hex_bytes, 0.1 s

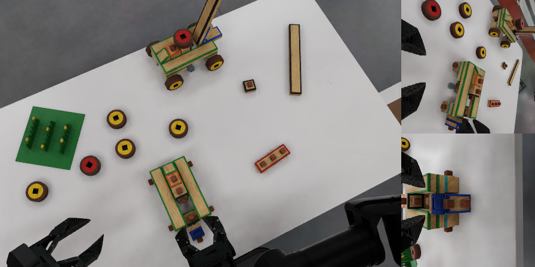R -15 926 82, -31 70 64, -90 0 -43, 45. L -237 891 64, 57 57 59, 71 0 -70, 44. Camera 1004, 0 95 31, 100 0 0

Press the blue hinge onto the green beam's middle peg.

7FE7FF80680080080085880080080080080080084B
